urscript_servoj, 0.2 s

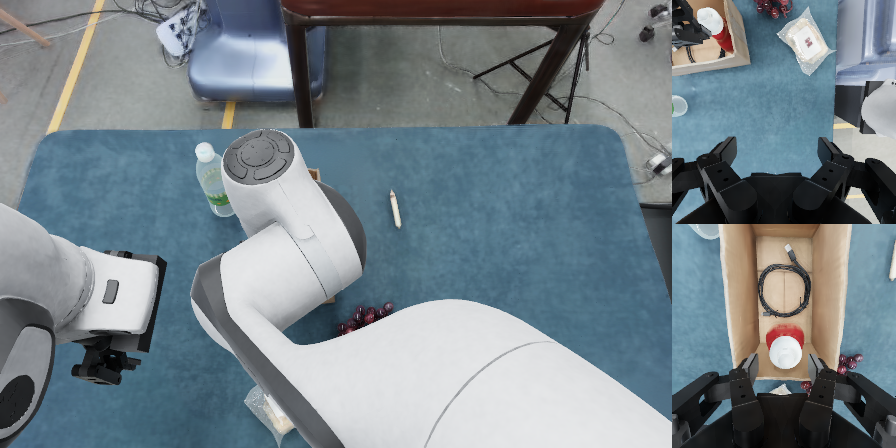R joints 17 10 18 -123 -4 132 -18, 464 69 196, 1 0 -100, 17 -98 0, 53. L joints -1 -41 0 -153 -1 113 44, 332 242 315, 1 -1 -100, -100 0 -1, 85. Camera 250 -13 864, 39 1 -92, 4 -100 0
servoj([0.2972, 0.1700, 0.3107, -2.1395, -0.0702, 2.3042, -0.3067]) # right
rq_move(97) # right
servoj([-0.0168, -0.7149, -0.0029, -2.6762, -0.0182, 1.9691, 0.7757]) # left
rq_move(0) # left

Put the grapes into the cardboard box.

servoj([0.2822, 0.1140, 0.3195, -2.1384, -0.0429, 2.2436, -0.4088]) # right
rq_move(136) # right
